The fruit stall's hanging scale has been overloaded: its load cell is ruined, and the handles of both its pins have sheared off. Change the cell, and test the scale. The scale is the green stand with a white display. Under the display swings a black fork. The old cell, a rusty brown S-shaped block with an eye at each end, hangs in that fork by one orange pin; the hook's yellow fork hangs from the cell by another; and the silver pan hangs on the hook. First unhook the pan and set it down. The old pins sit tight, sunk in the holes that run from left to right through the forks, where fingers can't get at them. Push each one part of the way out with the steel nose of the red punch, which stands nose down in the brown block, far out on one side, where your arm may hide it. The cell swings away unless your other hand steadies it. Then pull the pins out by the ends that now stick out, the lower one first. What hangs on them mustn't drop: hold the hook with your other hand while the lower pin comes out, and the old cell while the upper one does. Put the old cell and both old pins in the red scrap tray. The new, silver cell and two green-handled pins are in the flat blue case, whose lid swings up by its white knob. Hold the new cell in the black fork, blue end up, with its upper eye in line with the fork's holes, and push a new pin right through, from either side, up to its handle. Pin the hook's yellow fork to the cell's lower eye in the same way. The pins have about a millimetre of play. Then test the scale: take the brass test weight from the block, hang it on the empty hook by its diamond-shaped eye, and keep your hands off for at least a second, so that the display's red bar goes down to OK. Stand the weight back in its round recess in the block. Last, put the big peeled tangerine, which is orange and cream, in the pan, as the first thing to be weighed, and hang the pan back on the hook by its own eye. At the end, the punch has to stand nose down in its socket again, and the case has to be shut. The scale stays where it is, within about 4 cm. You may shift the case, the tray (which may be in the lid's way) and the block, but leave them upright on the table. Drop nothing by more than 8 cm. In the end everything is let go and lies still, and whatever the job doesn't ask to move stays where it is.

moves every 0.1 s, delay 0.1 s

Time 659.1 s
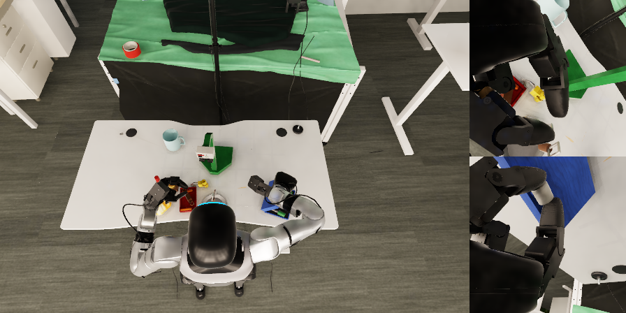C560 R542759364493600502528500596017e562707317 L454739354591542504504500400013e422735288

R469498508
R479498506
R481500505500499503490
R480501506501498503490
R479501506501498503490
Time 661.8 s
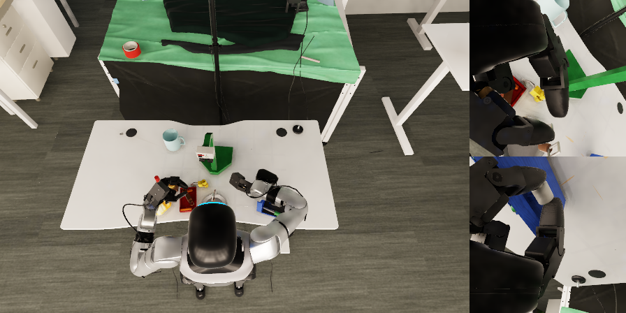C560 R525761368492600502527501596018e552713328 L454739354591542504504500400013e422735288

R501500500500500500540
R503503497498501499529
R503503497498501499521
R503503497498501499514
R501502498499500500510
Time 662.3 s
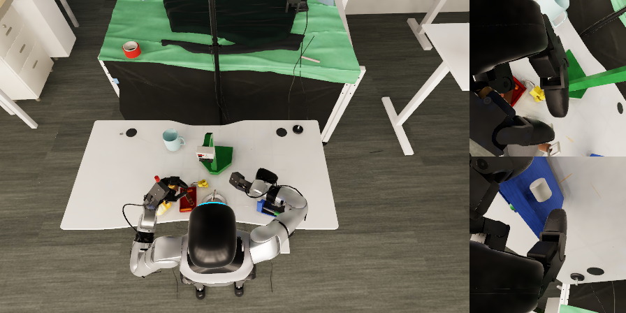C560 R525760369492600503526500596051e552712328 L454739354591542504504500400013e422735288

R501501499499500500508
R500501500500500500507
R500501500500500500506
R500500500500500500506
R502487500500500501505
R505473499500500501505
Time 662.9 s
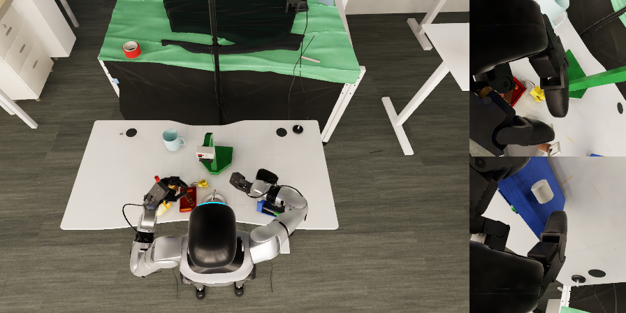C560 R526760368492600502527501596055e553712328 L454739354591542504504500400013e422735288

R515471493502500507505
R524478489503500512505
R517488492504499510505
R511503495505498511505
R515519492504499512505
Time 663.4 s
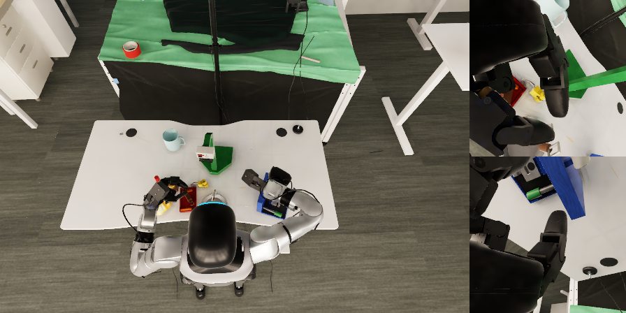C560 R535752366482598505529501596055e561703319 L454739354591542504504500400013e422735288

R524522492505500512505
R522522495505499511505
R524523496505499510505
R524523496505500508505
R518515498504500506505
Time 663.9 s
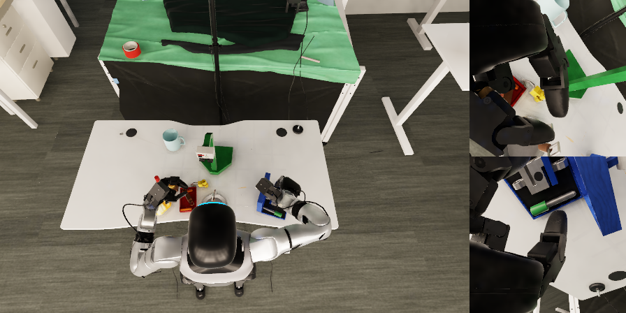C560 R544762361467594508530503595055e566703310 L454739354591542504504500400013e422735288

R517511498503500504505
R516510496502500504505
R517510495501500503505
R514508496501500503505
R512507496501500502505
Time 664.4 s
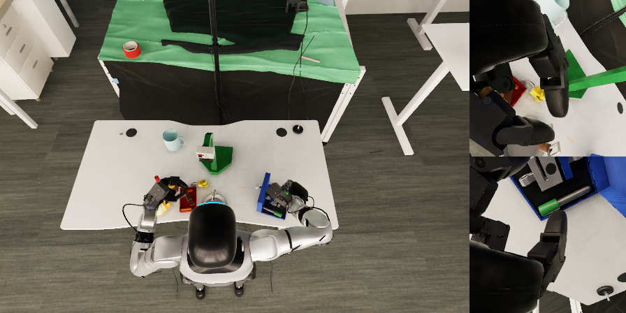C560 R552768360459590512530501595055e566706307 L454739354591542504504500400013e422735288

R511506496500501502505
R510506496500501501505
R509506496500501501505
R509506496500501501505
R509505496500501501505
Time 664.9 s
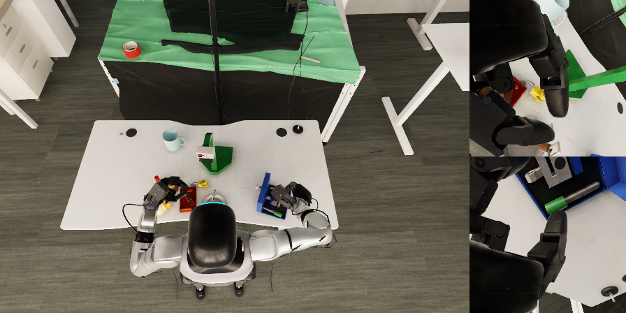C560 R555770359457589513530501595055e567707306 L454739354591542504504500400013e422735288

R507504497499500501505
R505503497499500500505
R504502497499501500505
R503502497499501500505
R503502498499501500505
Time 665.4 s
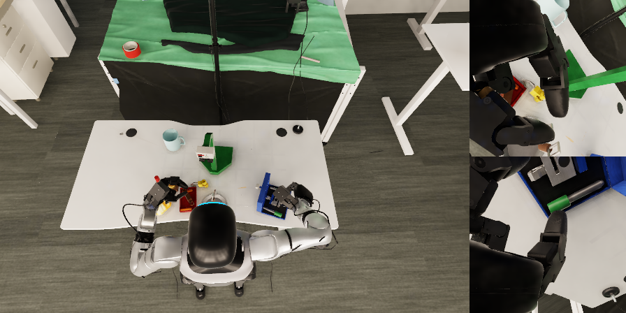C560 R556771359455588513530501596055e566708306 L454739354591542504504500400013e422735288

R503502498499501500505
R503501498499501500505
R502501498499501500505
R501500499500500500505
R501500499500500499505
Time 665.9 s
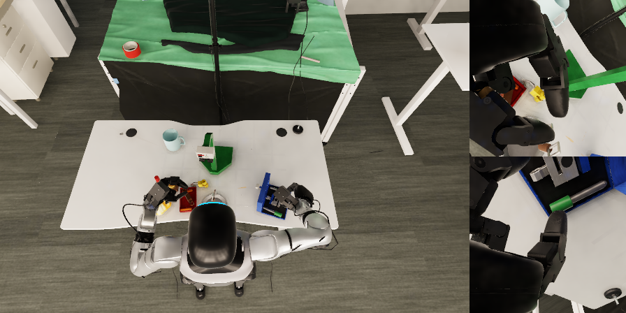C560 R557772359455589513530501595055e566708306 L454739354591542504504500400013e422735288

R501500500500500499505
R501500500500500499505
R501499500500500500505
R500499500500500500505
R499500500500500500505
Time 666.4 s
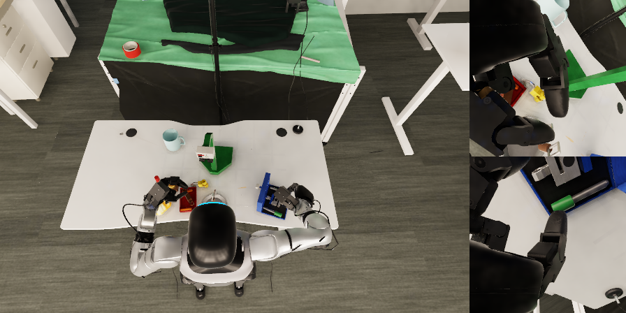C560 R557772358456589513530501595055e566708306 L454739354591542504504500400013e422735288

R499500501500500500505
R500500501500500500505
R500500501500500500505
R499500500500500501505
R494508501500502501505
R489516503500503500505
R493513502500503499505
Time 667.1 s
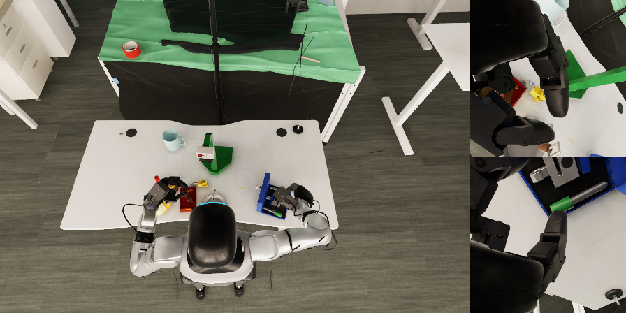C560 R556773359455589513531501595055e566709306 L454739354591542504504500400013e422735288

R497513501500504499505
R496513501500504499505
R495514501500504499505
R499510499500503499505
R499508499500502499505
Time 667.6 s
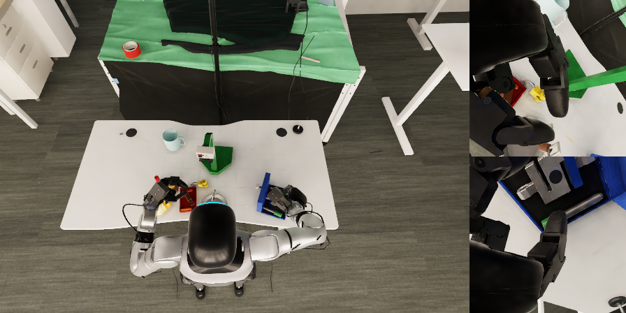C560 R552779360456589515535501594055e564714308 L454739354591542504504500400013e422735288

R498508499499502499505
R496509500499502500505
R498509500499502499505
R497508501500502499505
R497508500500502499505
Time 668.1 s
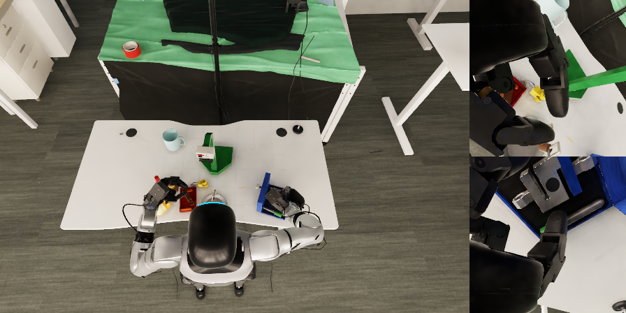C560 R550782360457589516537501593055e563717309 L454739354591542504504500400013e422735288

R498506500500501500505
R500503500500500500505
R501501499500500500505
R499501499499500500505
R499501498499500500505
